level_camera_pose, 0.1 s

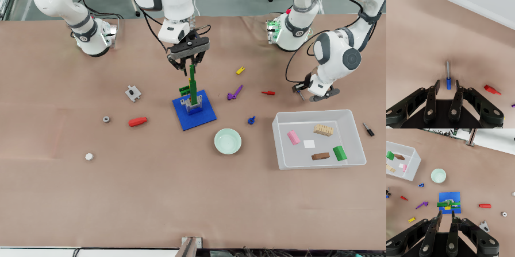R -42 723 498, 8 97 -24, -94 0 -34, 27. L 481 1003 575, -9 97 24, -93 0 -36, 44. Camera 1022, -3 94 35, 100 4 0
R490681374508597476406500466027 L620751394491597524407500464044

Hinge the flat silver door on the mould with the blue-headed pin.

R490681375508597476406500466026 L620752394491597524407500464004
